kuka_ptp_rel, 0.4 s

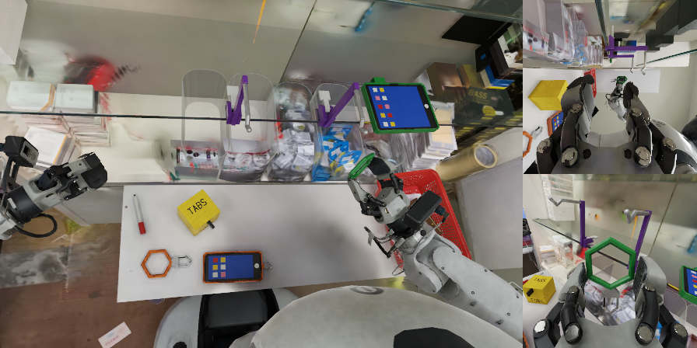R joints 67 27 -105 -127 -58 6 -29, 352 -152 315, 75 62 21, 61 -78 14, 66. L joints 70 -14 -35 -75 -88 -46 -62, 383 364 242, 57 -82 0, 0 0 100, 37. Camera 139 197 855, 34 -23 -91, -7 -97 22

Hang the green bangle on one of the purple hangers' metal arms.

R: PTP_REL {A1 7.63, A2 14.00, A3 -7.41, A4 -0.04, A5 -3.74, A6 6.14, A7 -0.10}
R: GRIP(59.1)
L: GRIP(37.2)
